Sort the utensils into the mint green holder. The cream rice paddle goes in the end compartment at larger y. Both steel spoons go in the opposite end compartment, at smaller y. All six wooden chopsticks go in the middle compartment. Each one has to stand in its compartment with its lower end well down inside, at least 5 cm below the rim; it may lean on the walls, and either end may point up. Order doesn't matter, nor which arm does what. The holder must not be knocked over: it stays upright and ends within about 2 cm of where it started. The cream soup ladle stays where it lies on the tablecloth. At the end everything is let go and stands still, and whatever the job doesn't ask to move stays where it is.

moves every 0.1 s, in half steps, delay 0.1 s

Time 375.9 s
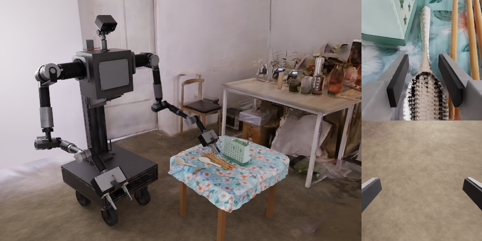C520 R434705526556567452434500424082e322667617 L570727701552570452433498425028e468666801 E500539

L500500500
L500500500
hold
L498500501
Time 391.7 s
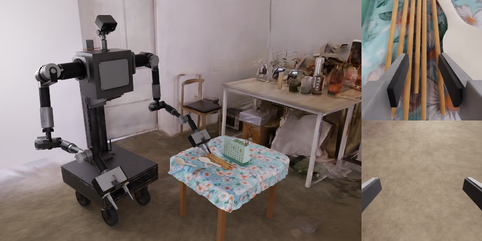C520 R435705526557567452435500424082e322667617 L552724691547571447421507439027e463667803 E500539

L502504499
L500506500
L500506500
L498506501
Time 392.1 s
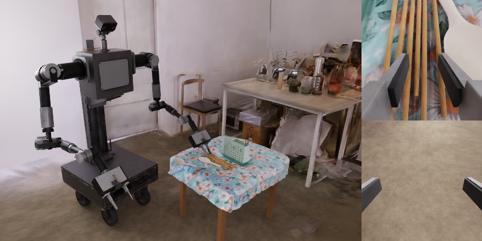C520 R435705526557567452435500424082e322667617 L552725691546571447421506439027e463667802 E500539

L497506503
L497506503
L497506503
L498506504
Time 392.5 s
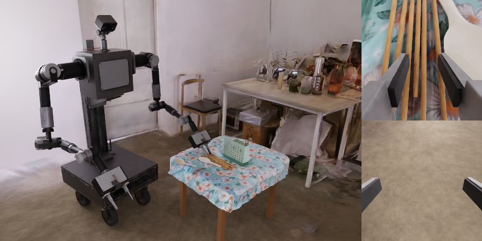C520 R435705526557567452435500424082e322667617 L552725691547571447421506439027e463667802 E500539

L498506504
L497506503
L495506504
L495508504
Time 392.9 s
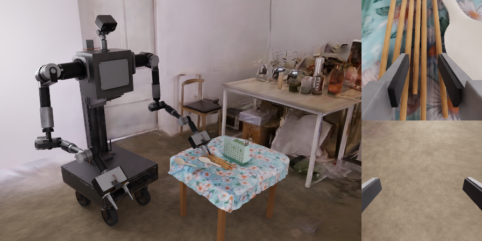C520 R435705526557567452435500424082e322667617 L551726691547571447421506439027e462667803 E500539

L498506504
L497506503
L500500500
L500500500
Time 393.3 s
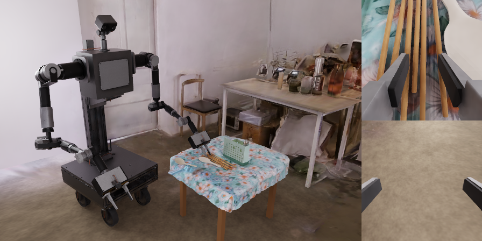C520 R435705526557567452435500424082e322667617 L551727692547570446421506439027e461667803 E500539

hold
hold
L492502496
L485504492
L485506492
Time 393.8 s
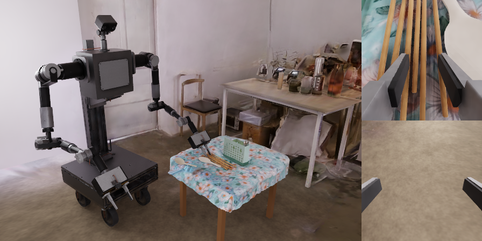C520 R435705526557567452435500424082e322667617 L551727691547570447421507439027e461667802 E500539

L498494491
L508482491
L517474504500500500505
L522472520500500500505
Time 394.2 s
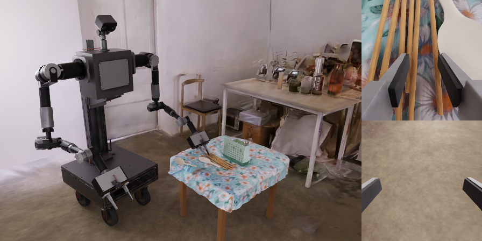C520 R435705526557567452435500424082e322667617 L550726690546571447421506439028e461667801 E500539

L516484515
L507496505
hold
hold
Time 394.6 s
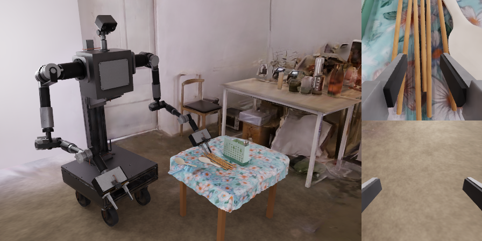C520 R435705526557567452435500424082e322667617 L552723693547571447421506438031e463666804 E500539

L499502498500498500493
L499506496499496498493
L499508496498496501500
L499506498
L500504500
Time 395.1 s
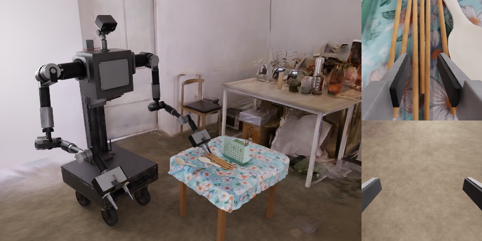C520 R435705526557567452435500424082e322667617 L552724692547571448422506437025e462667802 E500539

L500506500
L500508500
L500508500
L498506501
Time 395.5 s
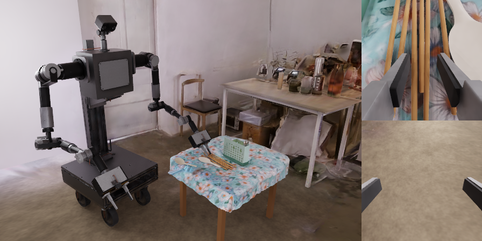C520 R435705526557567452435500424082e322667617 L552726692547571448422505437025e462667802 E500539

L498506504
L497508505
L497508505
L497506503
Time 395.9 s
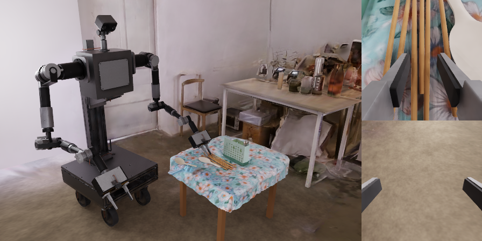C520 R435705526557567452435500424082e322667617 L552726692547571447422505437025e461667802 E500539

L497506503
L497508503
L497508505
L497508505
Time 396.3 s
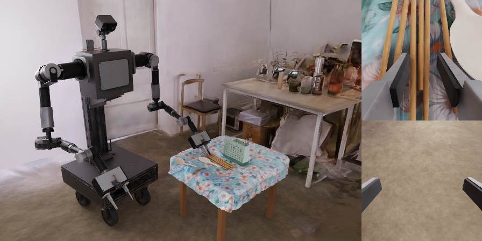C520 R435705526557567452435500424082e322667617 L552727693547571447422505437025e461667802 E500539

L498508504
L497506503
L500500500
L500500500
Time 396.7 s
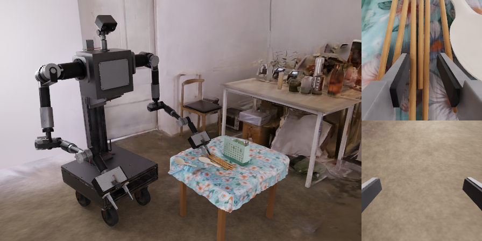C520 R435705526557567452435500424082e322667617 L551728693548570447422505437025e460667803 E500539

hold
hold
L500504503500500500491
L498506504500500500491
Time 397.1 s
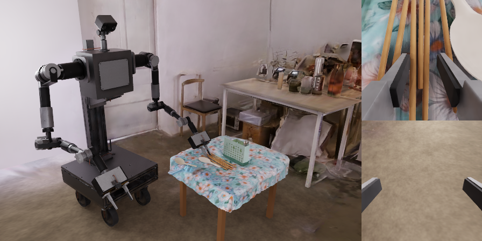C520 R435705526557567452435500424082e322667617 L551728693548570447422505437023e460667803 E500539

L497506503500500500489
L497504503500500500491
L500504503
L500504503
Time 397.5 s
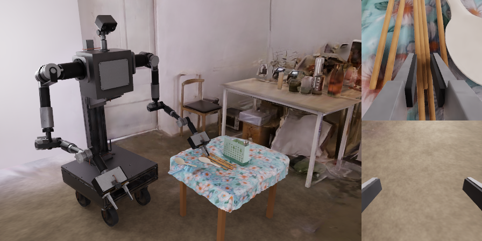C520 R435705526556567452435500424082e322667617 L551728692547569446422504437012e460667803 E500539

hold
hold
L500502503
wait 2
L500502503
L508456501
L517410499
L530390492509512492500
L541390489518524484500
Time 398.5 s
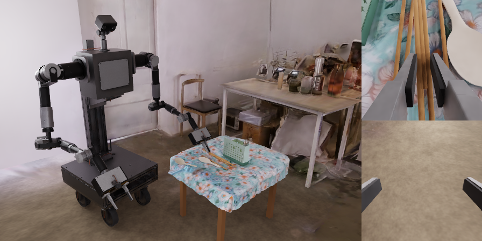C520 R435705526556567452435500424082e322667617 L552718694546572448422506438012e465666804 E500539

L551392488521526482500
L552394487521526482500
L556394486520528480500
L558396485520528483500
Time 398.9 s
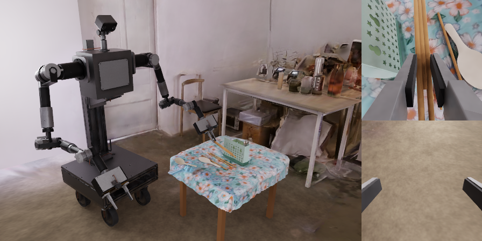C520 R435705526556567452435500424082e322667617 L562696691545574451413524457012e486657806 E500539

L561398485520528483500
L565396484520528483500
L565398487520526483500
L566396485520526483500
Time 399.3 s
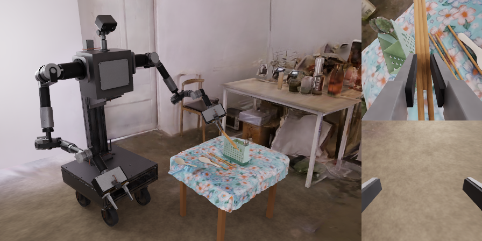C520 R435705526556567452435500424082e322667617 L574676688543577453410539482012e508643803 E500539

L566398485520528483500
L568398484518528484500
L568400484518528484500
L568400484518528484500
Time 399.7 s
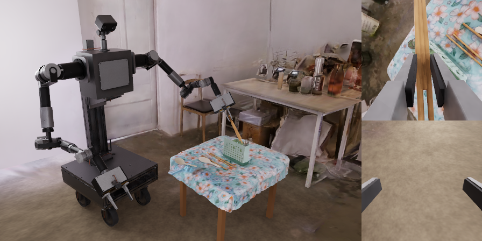C520 R435705526556567452435500424082e322667617 L587656685541579455414550509012e524625797 E500539

L568400484520528486500
L568400484518528487500
L541438489526552472500
L512478495537578458500
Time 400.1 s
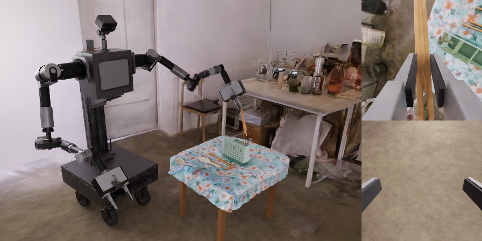C520 R435705526556567452435500424082e322667617 L600637683540581457427557539012e534608790 E500539

L497500500543584455500
L503498503543582455500
L503498500542582457500
L503498500540584455500
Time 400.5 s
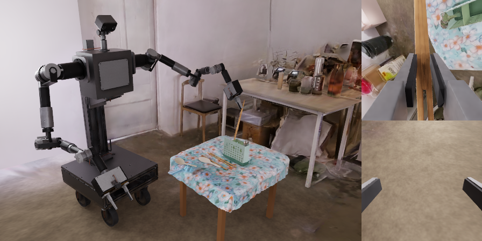C520 R435705526556567452435500424082e322667617 L600637682540581458488550586012e537599793 E500539

L503498503540584455500
L501500504542582457500
L501498502543582455500
L503498500542582454500
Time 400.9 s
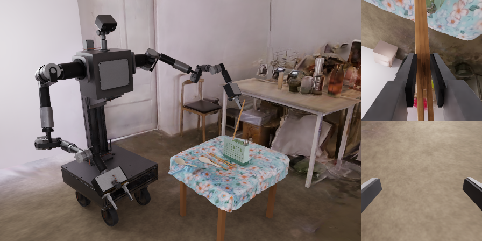C520 R435705526556567452435500424082e322667617 L601637682540581458558514580012e539592796 E500539

L502498499522546476500e500500500
L500498500505508496500e499512496
hold
hold
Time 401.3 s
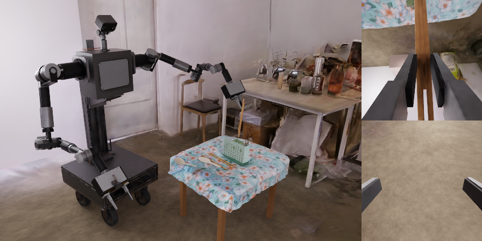C520 R435705526556567452435500424082e322667617 L602635683541581458578493562012e539590797 E500539

hold
L497502500e498506501
L494506502497496503500e497514505
L491506502495496504500e497516505
L496504501e498508504
